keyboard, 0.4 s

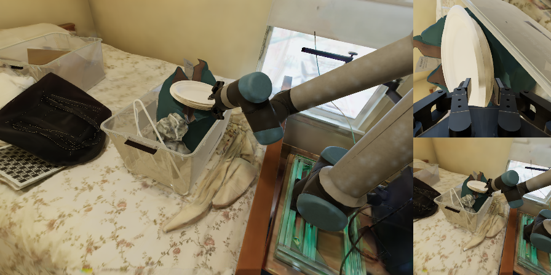R 49 395 661, -32 62 71, 6 76 -64, 34. Camera 715, 5 65 76, 100 -8 0

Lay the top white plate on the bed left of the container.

> x34
